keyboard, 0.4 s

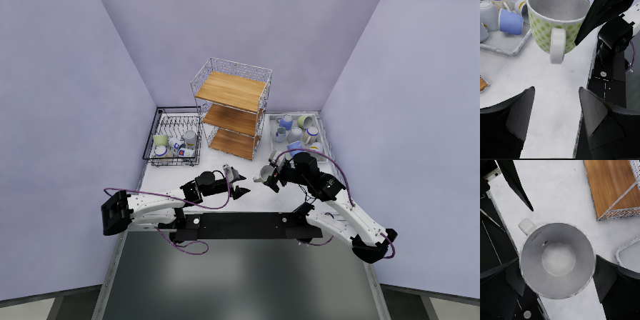R 123 707 331, -75 50 44, 47 -6 88, 84. L 20 746 304, 95 14 28, 28 -4 -96, 59. Camera 956, -1 87 50, 100 1 0

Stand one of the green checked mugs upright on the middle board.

R> x41 L> d19 r10 w7 i4 j1 x1
